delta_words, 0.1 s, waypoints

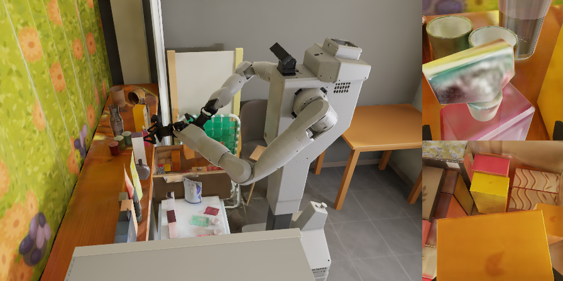R -130 1036 1580, -63 75 -20, -29 0 96, 54. L -358 954 1451, -94 31 18, 18 -4 98, 76. Base. Head 0 41. Camera 1373, 0 56 83, 100 0 0

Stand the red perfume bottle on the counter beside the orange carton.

R right 0 tipright 1 close 39 L right 7 up 5 away 4 ccw 1 open 2 B500500500
